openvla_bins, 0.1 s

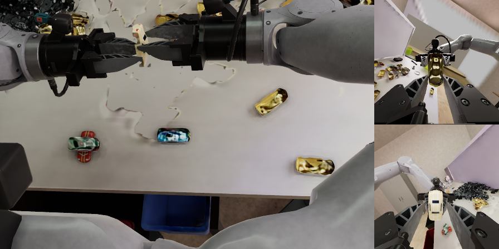R -61 -130 700, -98 -1 19, 15 -63 76, 41. L -76 -107 722, 98 1 -18, -15 64 -76, 28. Camera 864, -16 -38 -91

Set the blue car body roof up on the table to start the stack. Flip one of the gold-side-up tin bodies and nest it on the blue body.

128 128 128 128 128 128 85 128 128 128 128 128 128 68
